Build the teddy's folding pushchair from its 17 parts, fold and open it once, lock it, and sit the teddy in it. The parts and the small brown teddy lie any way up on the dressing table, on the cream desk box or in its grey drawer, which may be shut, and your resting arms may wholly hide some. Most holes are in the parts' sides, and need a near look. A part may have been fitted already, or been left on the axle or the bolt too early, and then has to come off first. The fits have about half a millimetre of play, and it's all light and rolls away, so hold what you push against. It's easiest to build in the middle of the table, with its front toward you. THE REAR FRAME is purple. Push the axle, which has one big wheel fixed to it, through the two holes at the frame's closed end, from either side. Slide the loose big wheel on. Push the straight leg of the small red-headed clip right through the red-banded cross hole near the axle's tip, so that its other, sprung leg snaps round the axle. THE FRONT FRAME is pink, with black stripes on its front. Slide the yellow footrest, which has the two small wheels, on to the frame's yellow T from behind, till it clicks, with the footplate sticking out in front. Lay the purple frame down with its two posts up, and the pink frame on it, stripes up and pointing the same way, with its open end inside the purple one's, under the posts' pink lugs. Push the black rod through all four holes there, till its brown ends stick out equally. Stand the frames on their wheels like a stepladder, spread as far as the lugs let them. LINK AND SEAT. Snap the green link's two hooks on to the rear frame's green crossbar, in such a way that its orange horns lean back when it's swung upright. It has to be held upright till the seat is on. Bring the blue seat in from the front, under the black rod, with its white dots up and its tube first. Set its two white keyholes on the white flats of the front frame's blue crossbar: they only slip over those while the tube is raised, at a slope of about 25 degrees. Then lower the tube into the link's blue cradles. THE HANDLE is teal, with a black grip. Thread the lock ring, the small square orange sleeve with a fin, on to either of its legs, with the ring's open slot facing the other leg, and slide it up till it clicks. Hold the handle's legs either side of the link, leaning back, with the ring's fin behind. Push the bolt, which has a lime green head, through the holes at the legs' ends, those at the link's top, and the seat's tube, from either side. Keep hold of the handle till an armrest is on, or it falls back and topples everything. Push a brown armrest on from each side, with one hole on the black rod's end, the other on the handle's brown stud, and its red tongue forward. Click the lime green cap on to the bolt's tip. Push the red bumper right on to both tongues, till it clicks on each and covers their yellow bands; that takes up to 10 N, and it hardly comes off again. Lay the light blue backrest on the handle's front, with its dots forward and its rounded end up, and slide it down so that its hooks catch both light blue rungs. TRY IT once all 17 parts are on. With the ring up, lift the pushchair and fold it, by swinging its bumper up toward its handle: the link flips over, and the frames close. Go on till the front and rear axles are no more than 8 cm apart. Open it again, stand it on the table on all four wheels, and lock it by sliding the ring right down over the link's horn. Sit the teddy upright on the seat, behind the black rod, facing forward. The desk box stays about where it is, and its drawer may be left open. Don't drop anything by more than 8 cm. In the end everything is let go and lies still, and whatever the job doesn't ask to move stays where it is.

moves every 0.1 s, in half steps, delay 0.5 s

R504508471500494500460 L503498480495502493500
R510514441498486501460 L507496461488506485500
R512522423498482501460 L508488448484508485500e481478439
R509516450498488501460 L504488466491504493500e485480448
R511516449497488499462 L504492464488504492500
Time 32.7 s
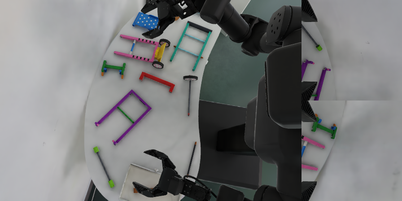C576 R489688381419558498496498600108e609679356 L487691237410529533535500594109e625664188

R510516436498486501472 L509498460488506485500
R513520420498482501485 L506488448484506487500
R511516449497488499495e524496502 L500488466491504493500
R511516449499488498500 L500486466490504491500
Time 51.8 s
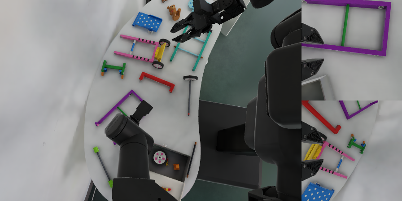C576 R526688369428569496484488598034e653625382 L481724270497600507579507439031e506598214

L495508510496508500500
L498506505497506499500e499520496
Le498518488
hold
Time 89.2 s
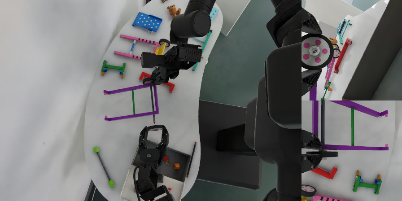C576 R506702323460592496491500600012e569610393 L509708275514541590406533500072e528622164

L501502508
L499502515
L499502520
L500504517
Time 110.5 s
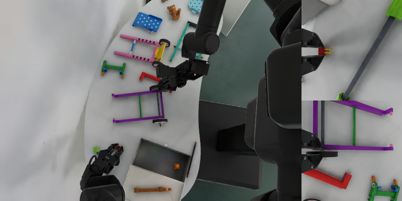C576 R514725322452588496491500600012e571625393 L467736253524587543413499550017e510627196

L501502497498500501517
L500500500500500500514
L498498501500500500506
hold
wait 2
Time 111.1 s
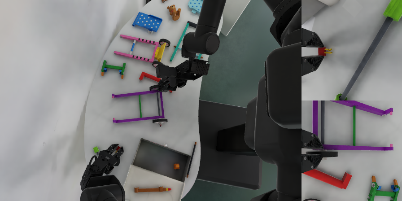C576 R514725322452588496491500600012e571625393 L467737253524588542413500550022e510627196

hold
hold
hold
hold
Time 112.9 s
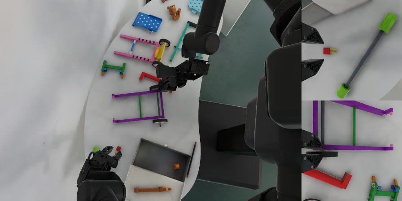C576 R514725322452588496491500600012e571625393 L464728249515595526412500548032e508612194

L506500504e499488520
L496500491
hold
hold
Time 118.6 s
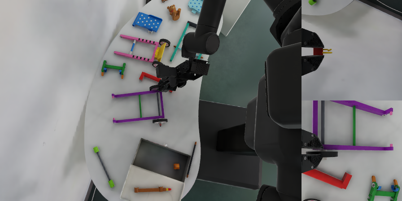C576 R514725322452588496491500600012e571625393 L427688200435572524424443469017e537600156

L484476440521472516490
L488478440521470516490
L497488441521470516490
L504494447523470515490
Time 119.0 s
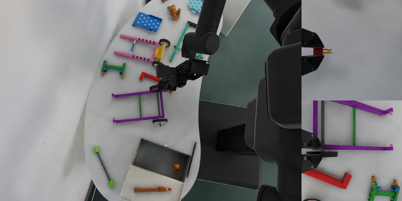C576 R514725322452588496491500600012e571625393 L417675187420557519443438447017e542604152

L513506448524470512490
L514508452521470511490
L518512452521470511490
L522514455523472510490
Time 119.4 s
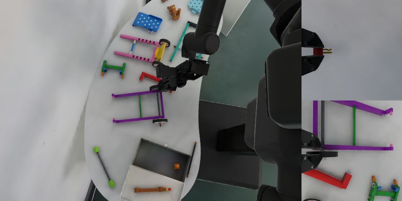C576 R514725322452588496491500600012e571625393 L414671174411545508464442427017e546607150

L522518457522474509490
L519516465517476506490
L516514475513482506490
L508506488508492503490
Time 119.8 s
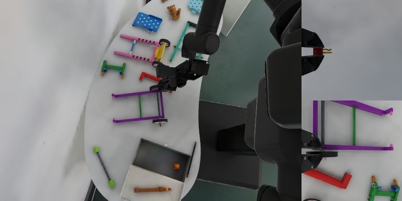C576 R514725322452588496491500600012e571625393 L416672163407536493488452413017e550610148

L508506486507492502490
L506504487508490503490
L507504489508492503490
L505506490507492502490
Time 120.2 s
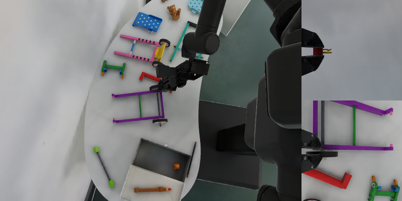C576 R514725322452588496491500600012e571625393 L420674154407531481507465407017e552613147

L504502488506492504490
L505502490506494504490
L506504487505492502490
L503500490503494501490
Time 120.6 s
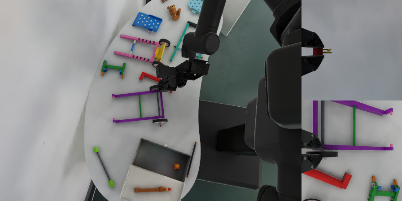C576 R514725322452588496491500600012e571625393 L422676151408531476515470406017e552613147

hold
hold
hold
hold
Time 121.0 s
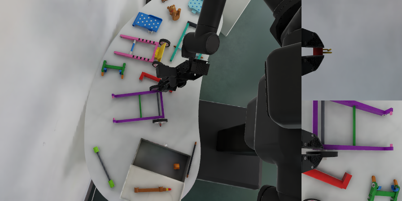C576 R514725322452588496491500600012e571625393 L423677149409530472520474406017e552614147

L507506480510488505490
L519514461521474509490
L527524451521470509490
L527526451521470509490
L527524453522470509490
L528524455522470509490
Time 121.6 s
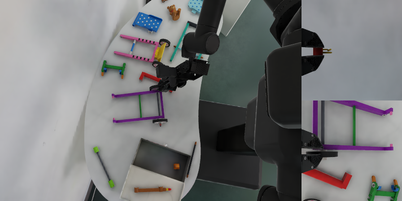C576 R514725322452588496491500600012e571625393 L423677148409530470524477406017e552614147

L528522460522470507490
L525522465522470507490
L526522477524470506490
L525526488524472506490
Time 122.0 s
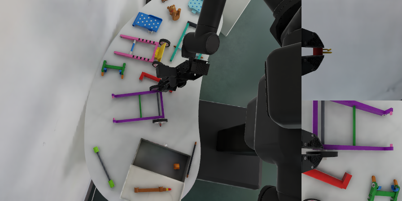C576 R514725322452588496491500600012e571625393 L428681138415529456545495411017e550614148

L525528510526474501490
L528532528527474498490
L520526552526482495490
L517528568522488492490
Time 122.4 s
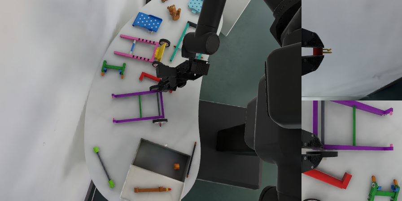C576 R514725322452588496491500600012e571625393 L434685130426534442564512424017e547615149

L515522569521490492490
L512520572519492493490
L514520570516494492490
L513520574516496492490
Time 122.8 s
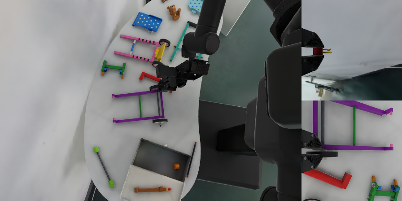C576 R514725322452588496491500600012e571625393 L440691131438545436578524442017e544615151

L508514550512496493490
L507514553512496493490
L511518562514494492490
L511520575516496492490
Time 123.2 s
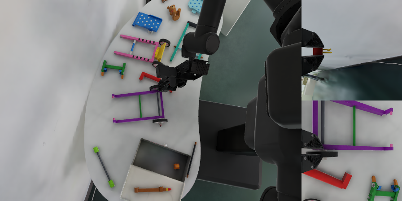C576 R514725322452588496491500600012e571625393 L444697145446558439584526452017e540615154

L508512550512496493490
L508512550512496493490
L513518562514494492490
L513522574516496492490
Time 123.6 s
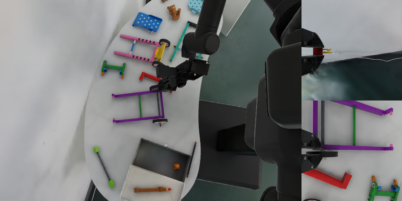C576 R514725322452588496491500600012e571625393 L447700156453567443587526458017e536614156

L509514552512498493490
L508512550512496493490e479496519
L513518562514494492490e475498524
L507516574517494494490
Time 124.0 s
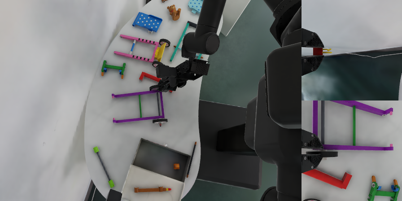C576 R514725322452588496491500600012e571625393 L449704168459575448590524464017e532615159

L506512551513496495490
L508512548511496494490
L512518560514494492490
L510520573518494491490
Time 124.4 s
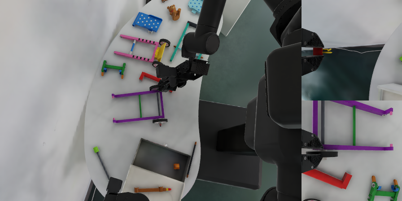C576 R514725322452588496491500600012e571625393 L452708179466582454593522470017e527615163

L507514547512496493490
L507512547511496494490
L512518560514494492490
L510520573516494492490
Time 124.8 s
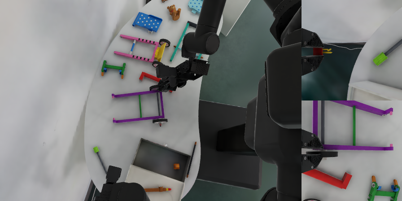C576 R514725322452588496491500600012e571625393 L455711191472588461595520476017e524616167

L507514547511494494490
L507514547513494495490
L511518558516492492490
L514520570518494491490
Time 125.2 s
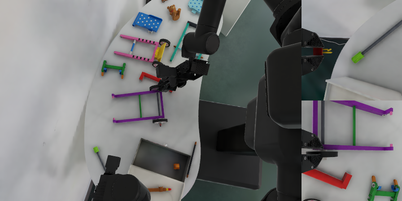C576 R514725322452588496491500600012e571625393 L457715203479593469597516481017e521619171

L506514549511496496490
L508514548511494494490e490510523
L512518560514492491490
L511518569516494492490
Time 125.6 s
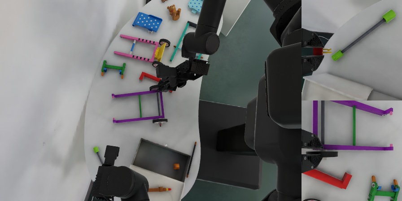C576 R514725322452588496491500600012e571625393 L460718214485596478598512487017e518622176

L507514547513496495490
L507520540511496494490
L507524540511494494490
L509526541509496495490
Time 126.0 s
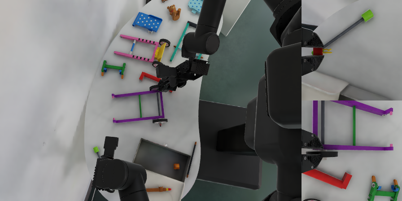C576 R514725322452588496491500600012e571625393 L462722226492599487599507491017e516626180

L505520530507496495490
L503512518506498498490
L498514507
L499518503
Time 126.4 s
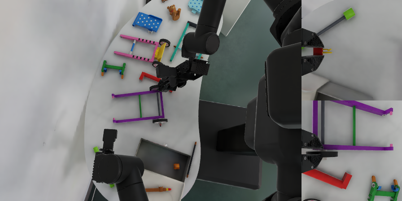C576 R514725322452588496491500600012e571625393 L464726236497600496600503495017e515630184

L500520500
L500516500
L498514501
L498514501
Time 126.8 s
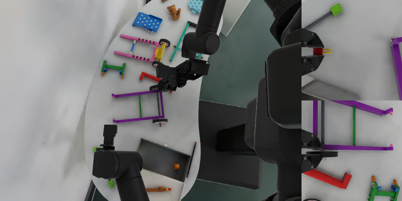C576 R514725322452588496491500600012e571625393 L465729242500600500600500497017e515633187

L498514501
L497510499
L498504501
hold
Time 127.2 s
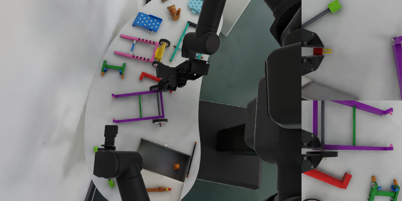C576 R514725322452588496491500600012e571625393 L466733242500600501600500497017e515635188

hold
hold
hold
L497506499
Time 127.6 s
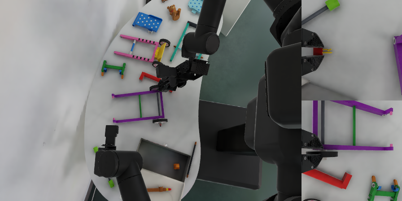C576 R514725322452588496491500600012e571625393 L466735242500600501600500497017e515636189

L497512499
L500514500
L500514500
L500510500
L499504498
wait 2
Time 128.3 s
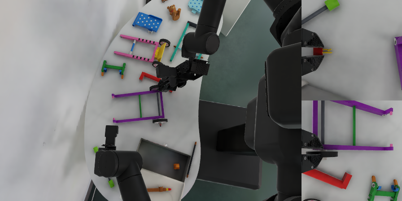C576 R514725322452588496491500600012e571625393 L466737242500600501600500497017e515637189

L499502498502500499517
L499502498502500499517
L501502497500498500515
L500500500500498500506
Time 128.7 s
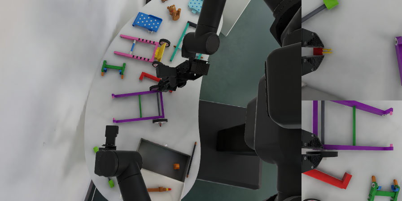C576 R514725322452588496491500600012e571625393 L465738242499600501600501497017e515637190

hold
hold
hold
hold
hold
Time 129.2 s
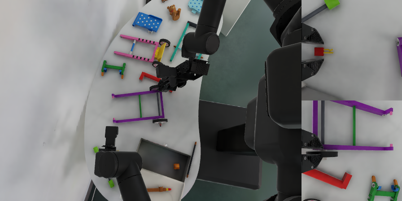C576 R514725322452588496491500600012e571625393 L465738242499600501600501498032e516638189

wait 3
L500484500
L500470500
L496444501
L496428500
L492452497513502501500
L493484494529502502500
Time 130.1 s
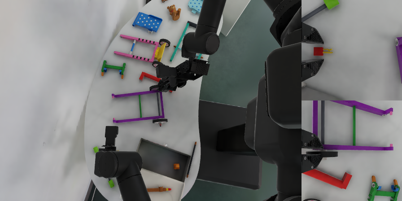C576 R514725322452588496491500600012e571625393 L466738242500600501600500498033e516637189

L500504483532498501500
L503506486533498498500
L502502493519500499500
L498502490
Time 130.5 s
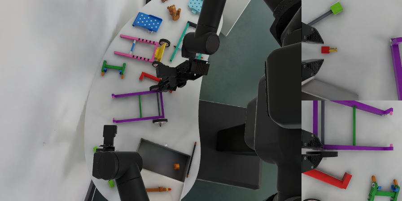C576 R514725322452588496491500600012e571625393 L466728242500600503600500498033e516633185

hold
hold
hold
L498516507
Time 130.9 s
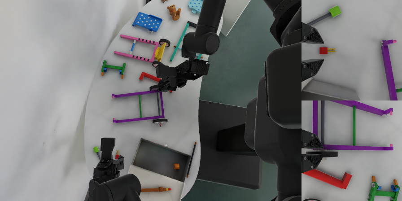C576 R514725322452588496491500600012e571625393 L466727241501597524600500498033e522634175

L497528510
L501532508
L501528502
L501522502
L501518502
L501518502
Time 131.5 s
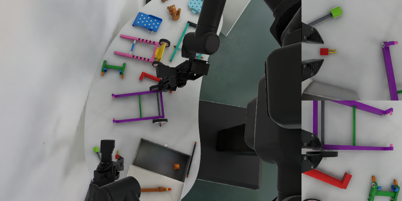C576 R514725322452588496491500600012e571625393 L465729241500597526600501497033e523634174

L501518502
L500516500
L500512500
L500510500
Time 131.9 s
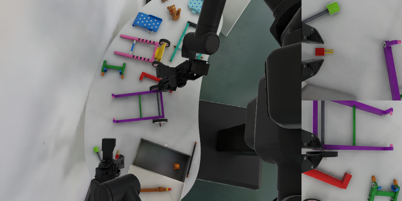C576 R514725322452588496491500600012e571625393 L465734242500597526600501498033e522637176

L502506499500498500468
L501504497500498500468
L501502497500500500477
L501500497500500500484
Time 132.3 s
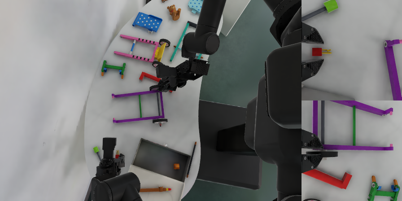C576 R514725322452588496491500600012e571625393 L465737243500597526600501497033e522638178

L501500497500500500484
L499500498500500500484
L500502500
hold
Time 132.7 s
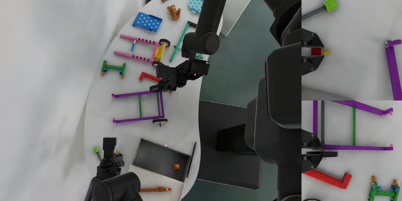C576 R514725322452588496491500600012e571625393 L465738243500597526600501498017e522639178

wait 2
L500468500500494500490
L501434502499488498490
L493440509501478502490
L492468514501468504490
L502490512502464499490
L506494515502466499490
